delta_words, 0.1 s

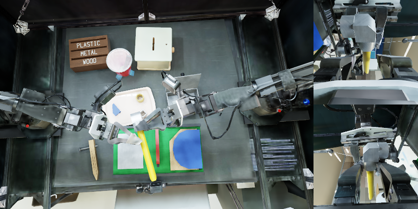R -49 530 52, -95 0 -31, 0 100 -1, 27. L -52 532 17, 96 2 -26, 2 -100 -2, 42. Camera 852, -1 98 21, 100 1 0

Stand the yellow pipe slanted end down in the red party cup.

R right 1 up 3 near 2 tipleft 1 close 27 L right 14 down 3 tipaway 1 close 42
